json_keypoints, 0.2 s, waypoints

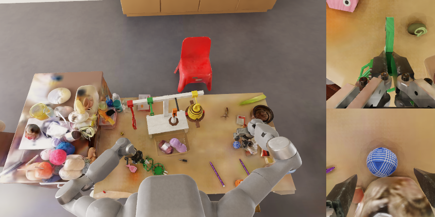R 438 -550 79, 0 0 -100, 100 -1 0, 79. L 325 149 72, -14 -29 -95, 90 -43 0, 8. Camera 32 10 1451, 46 -1 -89, -4 -100 -1
{"right": {"points": [437.8, -550.0, 199.4, 388.3, -549.4, 79.3, 487.6, -550.4, 79.5]}, "left": {"points": [341.8, 183.7, 185.9, 338.0, 143.1, 72.2, 312.8, 155.1, 72.2]}}

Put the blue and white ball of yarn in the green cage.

{"right": {"points": [435.6, -547.5, 178.6, 385.3, -547.0, 58.7, 484.9, -547.5, 58.4]}, "left": {"points": [341.6, 183.8, 185.9, 334.3, 144.9, 72.2, 316.2, 153.5, 72.2]}}
